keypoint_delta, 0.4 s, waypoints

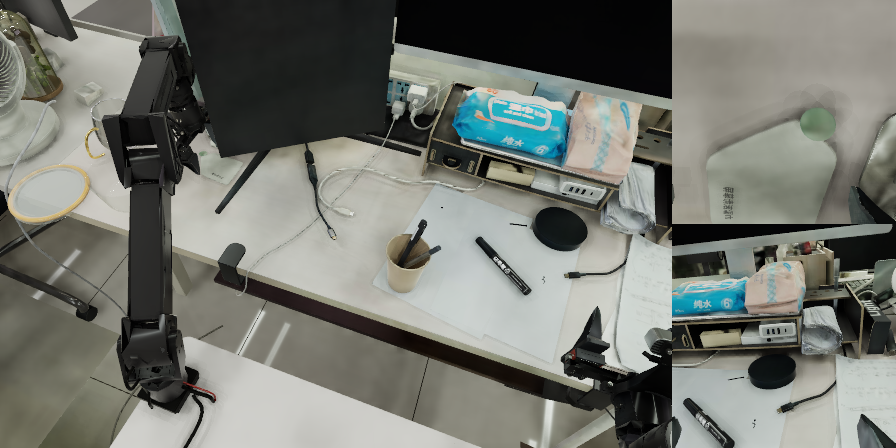R 383 548 263, 30 4 95, 95 8 -30, 88. L -283 694 739, 15 99 -5, 34 0 94, 87. Camera 726, 0 78 62, 100 0 0

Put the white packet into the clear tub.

R500500500 L501519501500501502497498493
